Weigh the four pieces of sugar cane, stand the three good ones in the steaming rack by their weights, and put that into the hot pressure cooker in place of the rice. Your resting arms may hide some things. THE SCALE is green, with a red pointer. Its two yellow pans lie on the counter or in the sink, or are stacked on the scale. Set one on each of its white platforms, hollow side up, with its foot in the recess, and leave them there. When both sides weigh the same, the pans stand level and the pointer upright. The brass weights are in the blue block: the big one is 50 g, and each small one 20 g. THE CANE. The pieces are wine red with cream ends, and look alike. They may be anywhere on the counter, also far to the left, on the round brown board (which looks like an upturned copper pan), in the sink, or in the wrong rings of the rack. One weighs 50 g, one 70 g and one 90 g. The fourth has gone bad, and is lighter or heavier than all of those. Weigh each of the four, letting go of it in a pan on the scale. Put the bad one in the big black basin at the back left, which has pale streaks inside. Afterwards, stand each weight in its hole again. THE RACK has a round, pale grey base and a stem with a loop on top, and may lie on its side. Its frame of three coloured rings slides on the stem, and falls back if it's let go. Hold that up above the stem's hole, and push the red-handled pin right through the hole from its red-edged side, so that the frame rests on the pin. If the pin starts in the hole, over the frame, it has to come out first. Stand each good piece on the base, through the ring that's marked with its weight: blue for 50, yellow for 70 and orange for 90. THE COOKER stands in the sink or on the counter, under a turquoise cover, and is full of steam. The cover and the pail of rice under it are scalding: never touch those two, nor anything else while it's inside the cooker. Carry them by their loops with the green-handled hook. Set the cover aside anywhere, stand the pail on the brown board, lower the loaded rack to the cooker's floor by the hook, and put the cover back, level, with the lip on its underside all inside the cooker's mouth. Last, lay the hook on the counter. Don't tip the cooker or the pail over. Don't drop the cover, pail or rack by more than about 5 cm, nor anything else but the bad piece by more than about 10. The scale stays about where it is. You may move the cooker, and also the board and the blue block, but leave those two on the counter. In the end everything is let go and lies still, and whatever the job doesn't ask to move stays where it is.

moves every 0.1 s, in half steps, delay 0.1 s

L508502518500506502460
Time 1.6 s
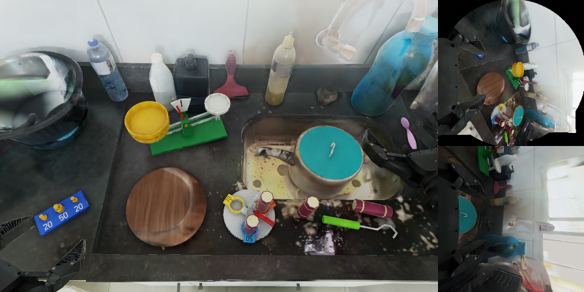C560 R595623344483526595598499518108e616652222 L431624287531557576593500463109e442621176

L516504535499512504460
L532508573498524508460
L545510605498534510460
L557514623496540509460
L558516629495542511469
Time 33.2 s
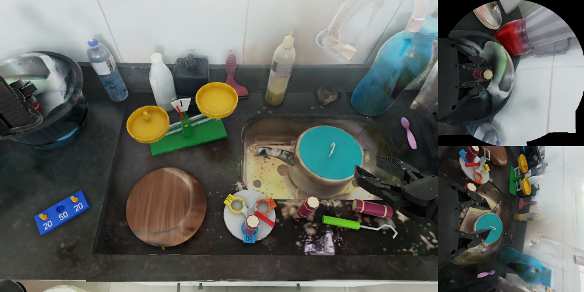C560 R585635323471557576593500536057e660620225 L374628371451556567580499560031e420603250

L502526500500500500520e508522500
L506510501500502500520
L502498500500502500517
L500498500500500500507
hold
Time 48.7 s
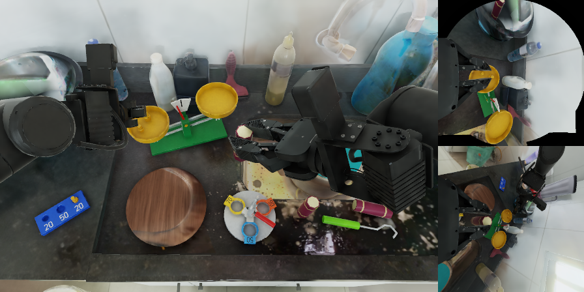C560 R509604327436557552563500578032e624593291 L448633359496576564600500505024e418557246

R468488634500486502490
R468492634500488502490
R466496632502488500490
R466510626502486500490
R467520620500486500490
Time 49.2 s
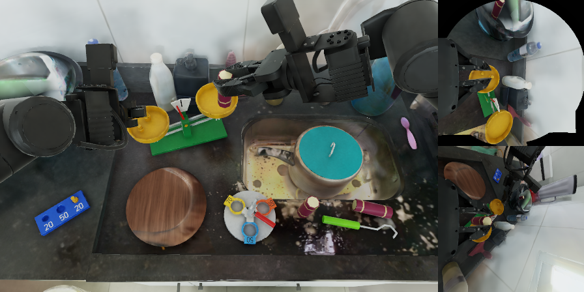C560 R501604361428556542551501586032e614586296 L448633359496576564600500505024e418557246

R480548584500492498490
R489566547e471526501
R492582515e490548498
R492586500
R495564497
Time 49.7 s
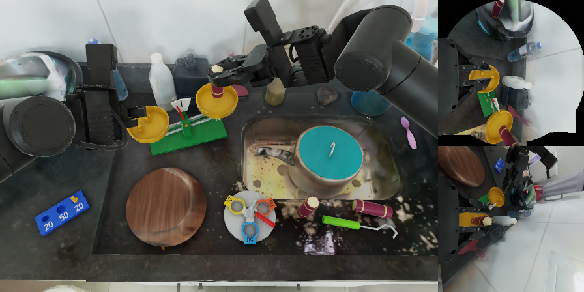C560 R497620377427556538546500589032e605587297 L448633359496576564600500505024e418557246

R500544498
R498524500
R498522500
R498512500502498500527
R498502500502498500527
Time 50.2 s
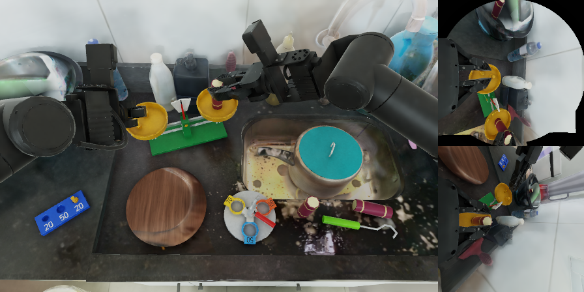C560 R497630376427556538546500589032e606593296 L448633359496576564600500505024e418557246

R498496500500500500524
R498494500500500500510
R498492501
R498492501
R498494501
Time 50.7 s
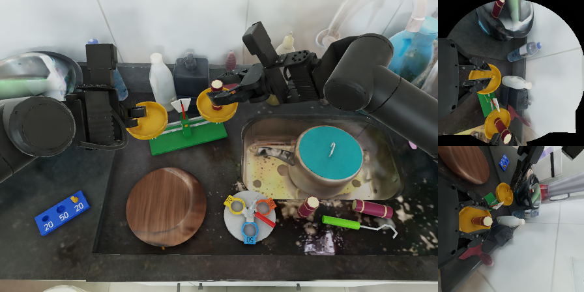C560 R497630376427557538546500589057e606593296 L448633359496576564600500505024e418557246

hold
hold
hold
hold
hold
R505484497 L513500491500510498534
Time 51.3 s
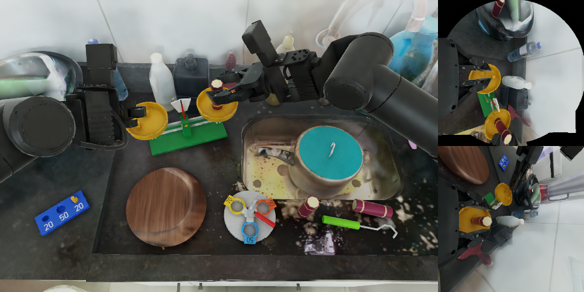C560 R497630376427556538546500589057e606593296 L448633359496576564600500505024e417557245

R510468494 L525500481501520496534
R521438489 L554498462505540495525
R531420481 L577496444508558492509
R543434449499502494468 L590504433509566490500
R553458416495504488468 L590508433511568490500
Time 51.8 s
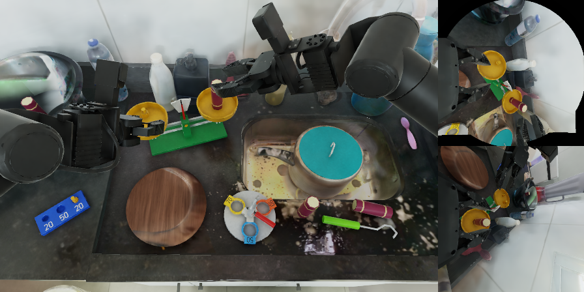C560 R502618371427558537546501589053e611589296 L461634349523574563595496470057e414564238

R555482392493502486476 L595518430509570490500
R558494386493502486491 L595526430509570490500
R557512380490502483500 L593538428509570490500
R557520382490504483500e536512486 L592552423507572489500
R552536385490504481500 L591566421504572491500
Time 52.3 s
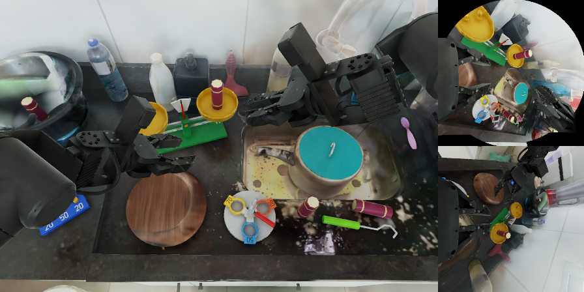C560 R517616342438570535549501587026e623588293 L485640331565565540556495417057e411575233

R552550387489502479500 L584578423504570493500
R547568390487502478500 L580588424503566495500e536486609
R543578397489504477500 L577590426503564495500e544516615
R538596402487504476500 L558566446501546494500
R533602407487504476500 L537546466500528498500
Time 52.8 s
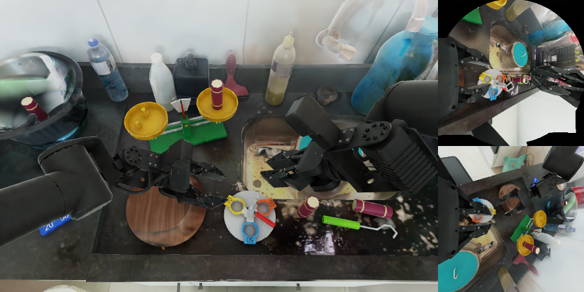C560 R528630314453584529553500585026e631590289 L507657314581558498498499400057e418570254

R526606418487504478500 L516520485500514498500
R520604425486502480500 L507504496
R513578446489500487500
R507552463492500492500 L502496500
R504524484e500496502
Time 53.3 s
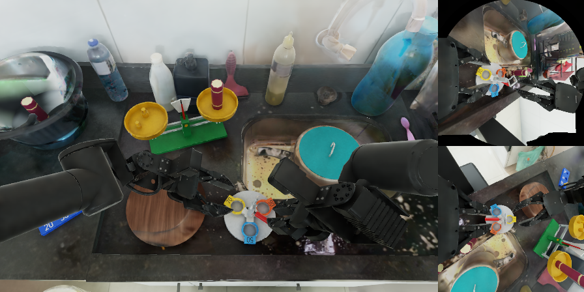C560 R533652298468592522555500583026e631596288 L510662310581557491489499401057e422573261

R502510492e501490502
R504502501
hold
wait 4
R500512500 L506510499
R498522500 L511518498
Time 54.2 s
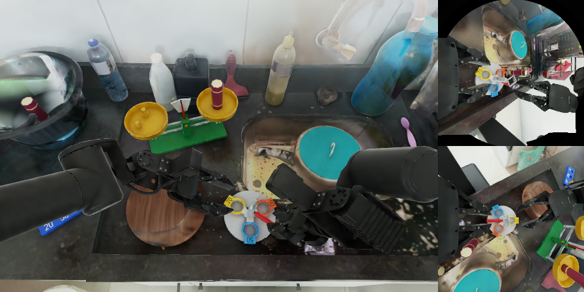C560 R534655296469593521555500583026e631596288 L510661311582557491489499401057e422573261

R499540498 L518538492500498502500
R496554499 L525550492
R497546495 L521542489
R497530495 L512530493
R499514498498498500474 L505516497500498500460
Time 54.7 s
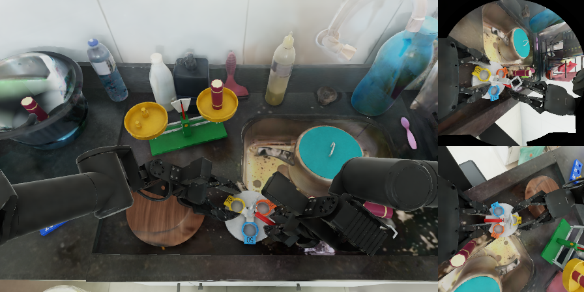C560 R533664297469593521556500583026e630602286 L515669310582557492490500400057e425576265

R499506498498498500474 L503508497500498500460
R499500498500498500484 L501502496500500500460
R498500500500498500489 L501504496500500500460
R498500500500500500489 L501504496500500500460
R499500498500500500489 L501504496500500502460
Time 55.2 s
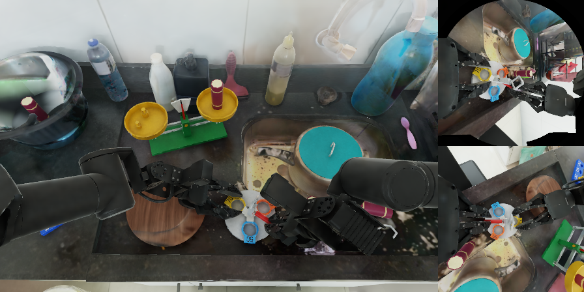C560 R533665297469593520555500584011e630602286 L515670310582557493491500400043e425577266

L501504496
hold
hold
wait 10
R505500497
R510502494
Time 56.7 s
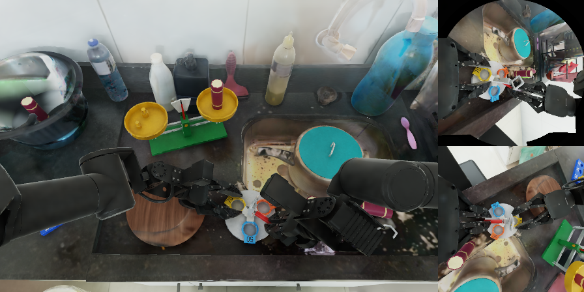C560 R533665297469593521555500583011e630602286 L515670310581558493491500400043e425577266

R517502490
R522502487
R524502485
R524504485
R521502489
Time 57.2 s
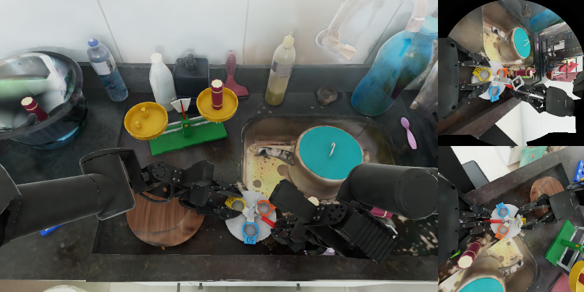C560 R537666293469593520555500584011e634603284 L515670310581558493491500400043e425576266

R517502498
R514500512502496499490 L497500497498492500490
R510498519501488496490 L497498497498484500490
R510494529501484494490 L493494494500472500490
R507490532503482495490 L490488491500464500490
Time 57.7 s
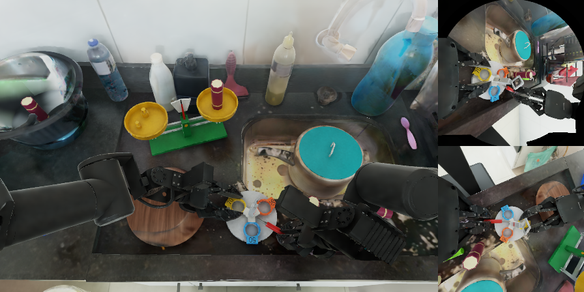C560 R540667291469594516548501588011e636602283 L515670309582558500500500400043e423576262

R508490535503482495490 L493480486500464500490
R508490535501482494490 L499472485500464498490
R506490534501482494490 L500458490501462496490
R507490532503482497490 L500446490501462496490
R507492530503480497490 L504446493501476496490
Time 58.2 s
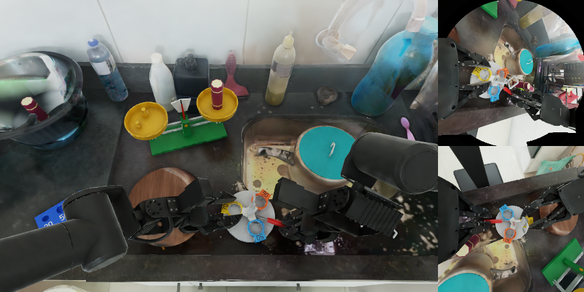C560 R541665296471595509530501595012e632598287 L512666307576559528534500406043e414577244

R507492530501480496490e491468512 L507450498501490496490
R506492528501482496490e492462515 L505468503
R510488535506482493490 L505484503
R508492527501484494490 L504494501
R503492523500486498490 L504494501
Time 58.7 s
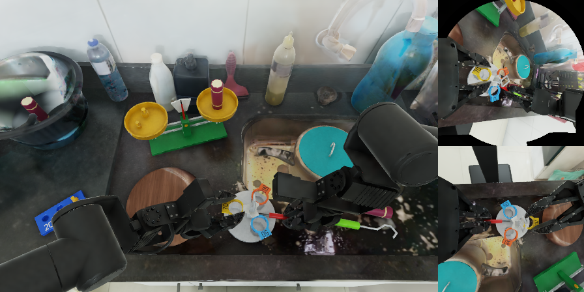C560 R543664301474596502511501599012e629594289 L513659306574558534542499409043e411581232

R503496515502492499490e503474503 L504494501
R500496508e505472503 L502494500e499508494
R509496514 Le499508494
R505498512
R505498512
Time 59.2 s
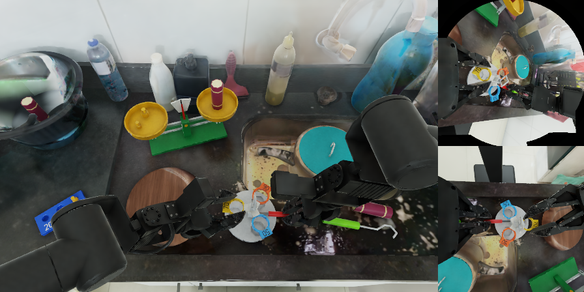C560 R543664302474597501505501600012e628591290 L513658306575557534542499409043e411582232

R504498511
R504498509
R502498507
hold
hold
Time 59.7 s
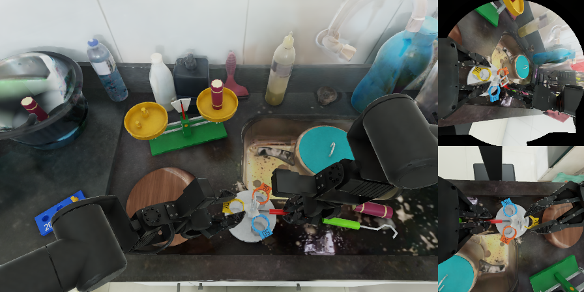C560 R543664303475597502506500600012e629591290 L513658306575557534542499409043e411582231

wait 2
R494498499500504500490
R486498497
R482498496
R486500497e496462507
R488500499e498454508
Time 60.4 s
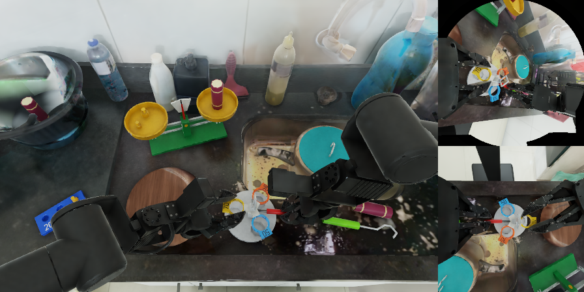C560 R541663303474597502508500600012e627590291 L513658306575557534542499409043e411582231

R495500503
R492502500
R490502500e495470505
R492500500e497460503
R498500501
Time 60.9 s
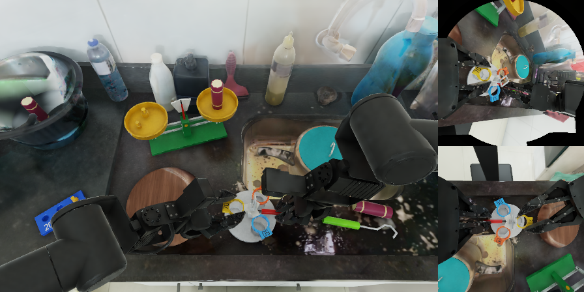C560 R538663303474597502508500600012e625583292 L513658306574558534542499409043e411582231

hold
hold
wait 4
R496500499
R492500500
R487500501
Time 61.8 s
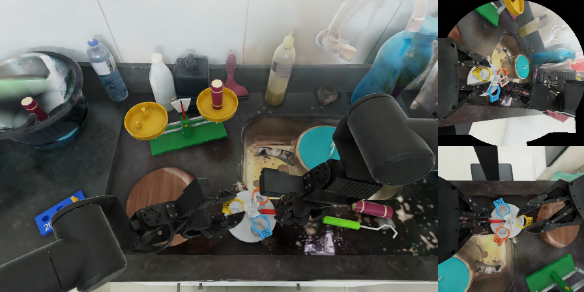C560 R538663303475597502508500600012e624580293 L513658306574558534542499409043e411582231

R483500502e485476505
R485500501e486470505
R493500502
R496500501500502500514
R498500500500502500513
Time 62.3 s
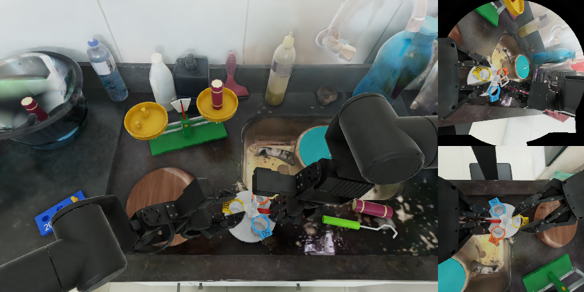C560 R534663303475597502508500600012e621577294 L513658306574558534542499409043e411582231

R500500500500500500511
hold
hold
hold
hold
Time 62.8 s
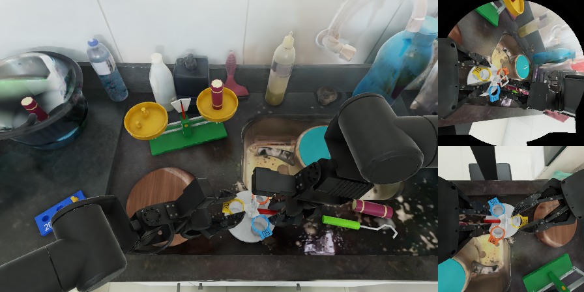C560 R534663303475597502509500600024e621577294 L513658306574557534542499409043e411582231

hold
L500502500
L500504500
L500504500500500500515
Re500488500 L500502500500500500515
Re500488500 L500502500500500500513
L500502500500500500506
hold
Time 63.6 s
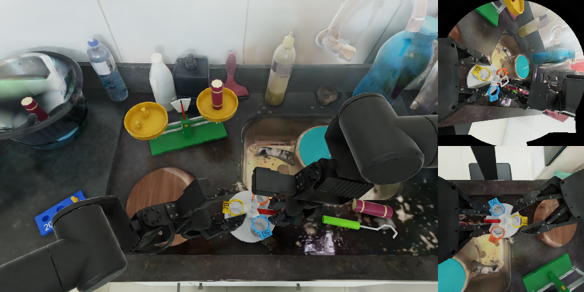C560 R534663303475597503508499600024e621576294 L513658306575557534542499409055e411582232

hold
hold
hold
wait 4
R513494499 L490486498
R525490498 L483472494
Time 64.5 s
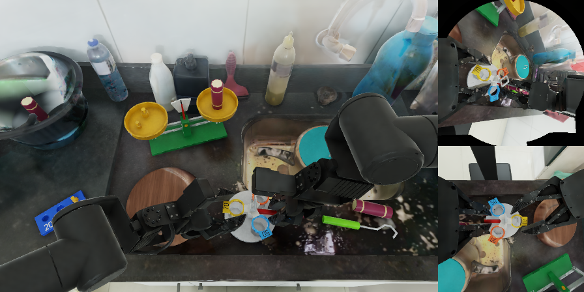C560 R535663303475597502508500600024e622575294 L513659305574558533542499409056e411582231

R539466501 L478440507502496499500
R545446501 L470420522504492499500
R532446504 L475420568507480498500
R518460504 L485430607506472499500
R507480504e508468492 L483440623503470503500
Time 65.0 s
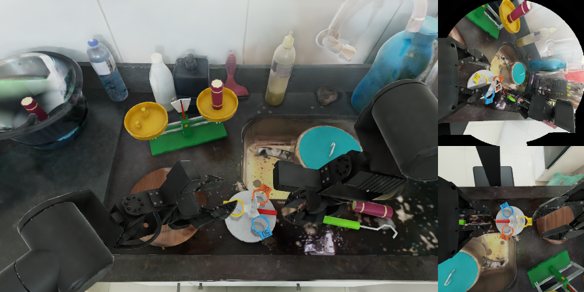C560 R543654302475597502508500600024e629570290 L507645313571557541551498414056e411588222

R503492505e503472495 L483444623501470502500
R505498503 L483446623502470500500
L484444626504468501500
L485446624501468502500
L487444622502470500500
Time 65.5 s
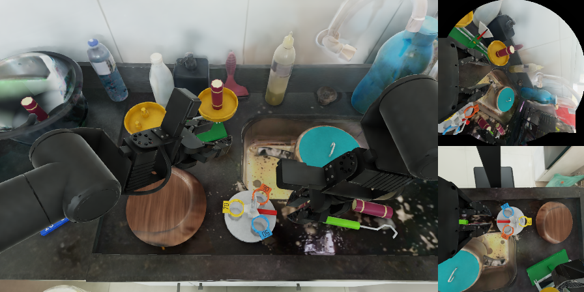C560 R543652302475597502508500600024e630566289 L502631346555557561575499434056e416564245

L488444618502470500500e544462566
Re499484498 L488450610502472500500
Re499482498 L496462577502482500500
L497476549502488500500
L499490522
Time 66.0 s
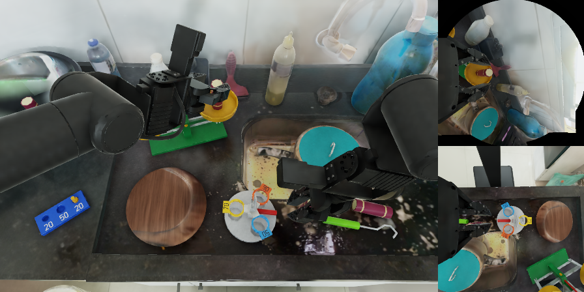C560 R544652303475597503509499600024e630564289 L499620371539556573588500453056e426555260

L502494507
hold
hold
hold
hold
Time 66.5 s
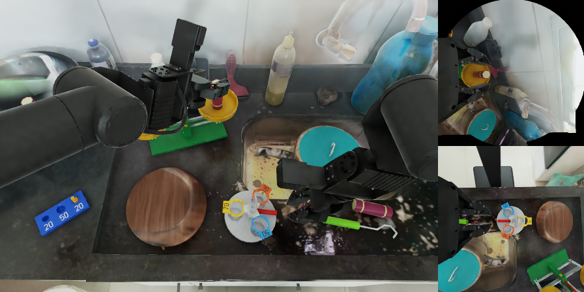C560 R544652302475597503508500600024e630564289 L499619373538556574589501454056e427554262

hold
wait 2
L501510502
L504522507
L507542514
L508558518
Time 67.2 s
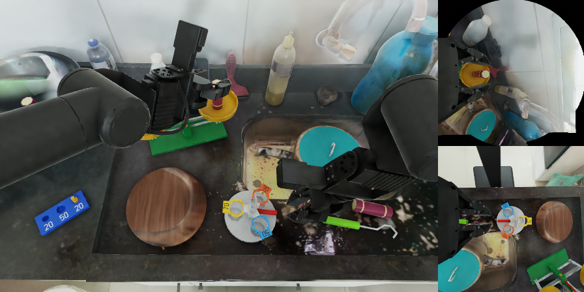C560 R544652302475597503508500600024e630564289 L500621374538555574589500454056e428555263

L505552514
L502538507
L501516504498500500460
L500508500498502500460
L499504498500500500460
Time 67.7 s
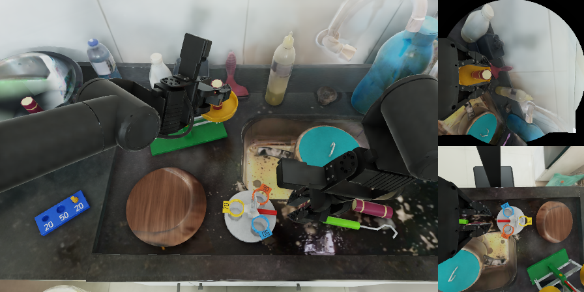C560 R544652302475597503508500600024e630564289 L501629377538556574589500454039e430558268

L499504498500500500469
L499504498500500500469
L499504498500500500469
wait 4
L500482500
L500466500
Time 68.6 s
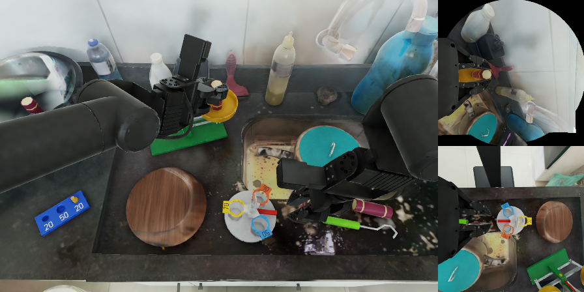C560 R544652302475597503508500600024e630564289 L501629377538556574589500454032e430557267

L503432497502502499490
L504408491
L508432457505512495490
L512466423508522494490
L509510387506526493490
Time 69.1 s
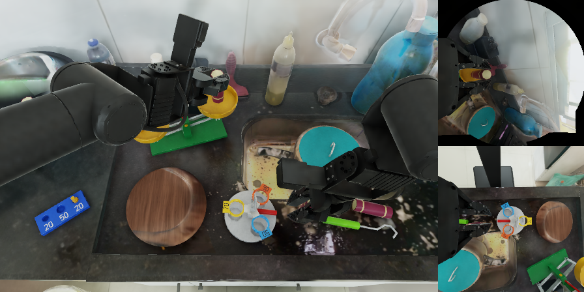C560 R544652302475597503508500600024e630564289 L501616370543554572586499449032e425556259

L510520371508530492490
L512528365506532491490
L513526367506530491490
L513524367509530490490e470624378
L513524367509530490490
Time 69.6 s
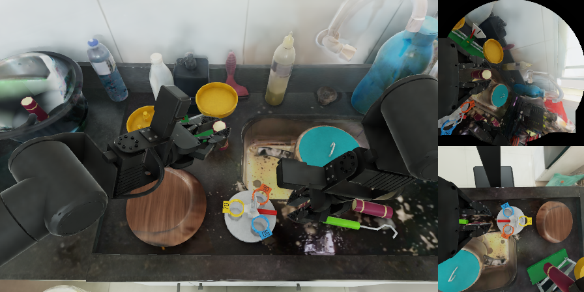C560 R544652302475597503508500600024e630564289 L504623336565547560568499426032e412575233

L508526370507528489490
L510526373507530489490
L516538407506520493490
L523548440503510495490e521536445
L525546465499508496490e510518482
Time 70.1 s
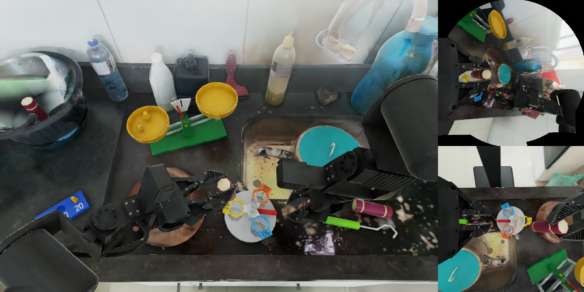C560 R544652302475597503508500600024e630564289 L507632308581538545548501412032e414599205

L520536486
L508520500
L502506500
L499498504
L499498504
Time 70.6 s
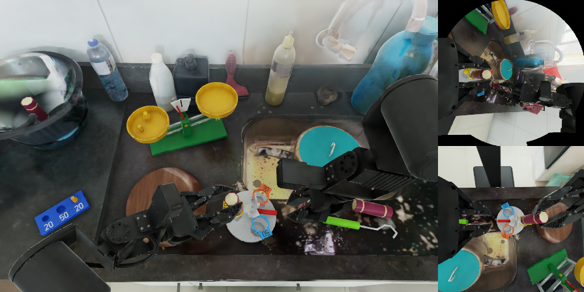C560 R544652302475597503508500600024e630564289 L510639304582537543546500411032e415601203

L499498504
L497498503
L497498503
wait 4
L502504500501500502490
L504510501
L504512499
L500512498
L495510497
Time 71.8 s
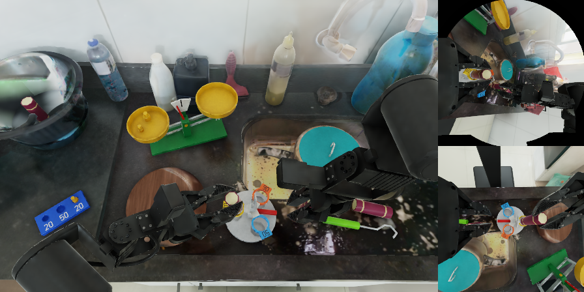C560 R544652302475597502508500600024e630564289 L511640305582538543546501411032e415601204

L493508494
L497506497497498505490
L500508500496498509490
L510506502492500515490
L513506505490500518490
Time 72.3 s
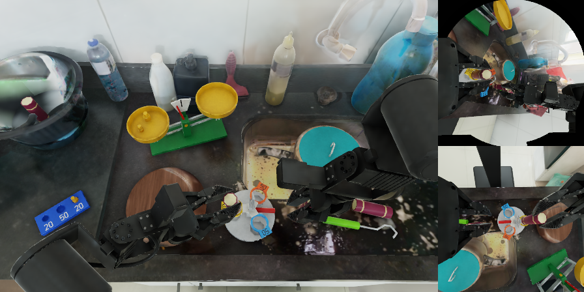C560 R544652302475597502508500600024e630564289 L510641305580542543547501412032e414599206

L518502504491502519490
L518502504493502519490
L514504503495504513490
L508506500498504508490
L502506499
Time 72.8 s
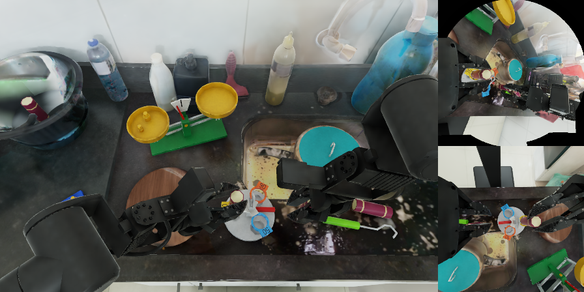C560 R544652302475597502508500600024e630564289 L513643306573556539546501411032e411590220

L500504498
hold
hold
L502514499
L503526497
L501536496
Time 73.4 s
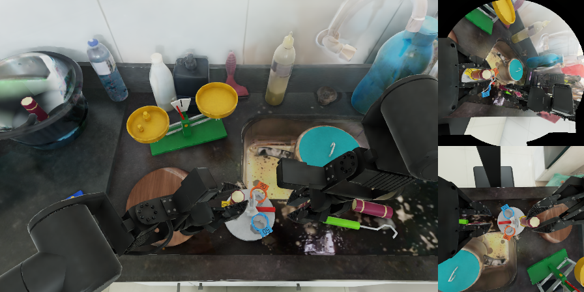C560 R544652302475597502508500600024e630564289 L514644306573556539546502411032e410588222

L499542496
L499542496
L499540496
L499532496
L499526496
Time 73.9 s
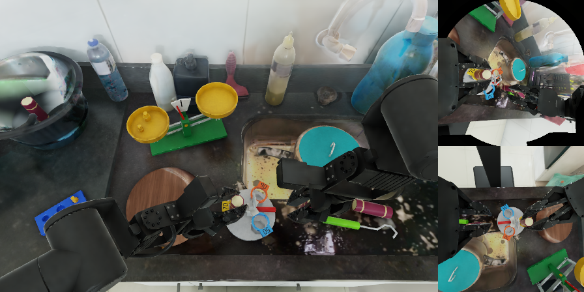C560 R544652302475597502508500600024e630564289 L514652307573556539546502411032e410586225

L499518496
L499514496
L501508496498500500514
L501506496498500500511
L501504496498500500509
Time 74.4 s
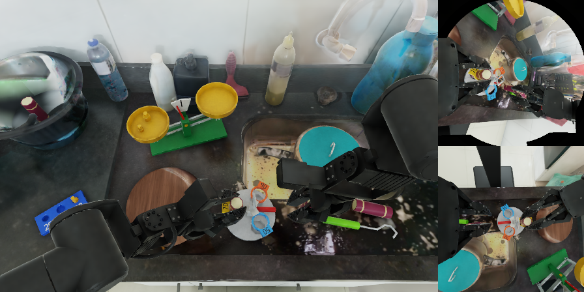C560 R544652302475597502508500600024e630564289 L514655306573556539546502411036e410584227

L499506498
L499504498
hold
hold
hold
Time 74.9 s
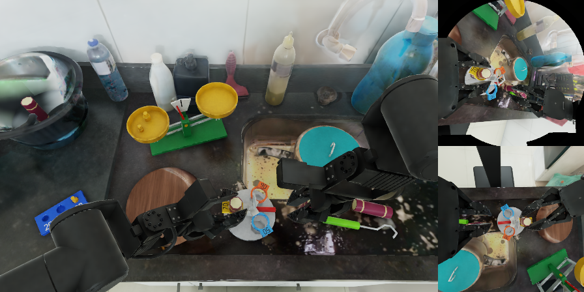C560 R544652302475597502508500600024e630563289 L514655306573557539546501411041e410585227

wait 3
R518490494500502498530 L495492497
R534480488499502496530 L487482493
R572464482500506492522 L477458494
R601452475498508489508 L469444491
R625464487499510485500 L476448498
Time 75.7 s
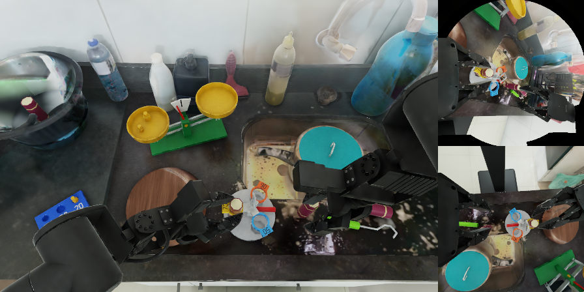C560 R554648298479598501511501599052e636561284 L510651303573558537545499411041e411592217

R637480496500512484500 L481464502
R634520518500512484500 L490484500
R625550536498512483500e553528457 L498494501
R604574537494512484500e533528473
R590582546495510486500
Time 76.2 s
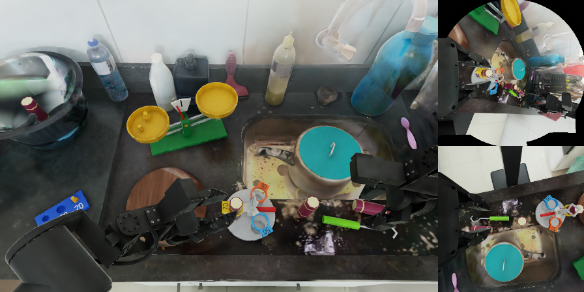C560 R587651302494600502520499598053e652562273 L507646302573557538546501411041e413597209

R558568532496508493500
R538550513495506495500
R517524508e498494501
R506508499e498490500
R503498503
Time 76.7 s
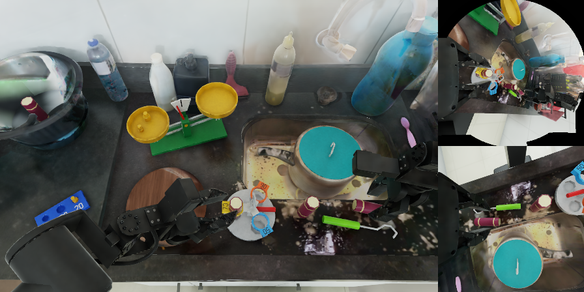C560 R598663309500600499525501597053e654566271 L507646302573557538546501411041e413597209

hold
hold
R501512502
R504524501
R504546499
R505562497
